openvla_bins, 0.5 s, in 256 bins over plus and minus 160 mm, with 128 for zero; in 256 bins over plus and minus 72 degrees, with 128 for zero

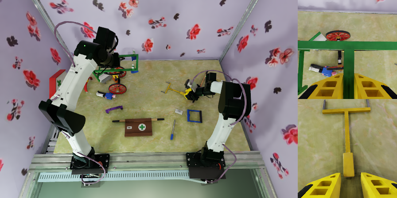R 252 -37 982, -63 7 77, 46 -77 45, 26. L -180 -185 742, 3 -9 100, 100 -3 -3, 12. Camera 847, 0 -50 -86

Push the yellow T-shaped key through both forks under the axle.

37 107 102 129 114 116 74 128 126 119 128 128 128 0
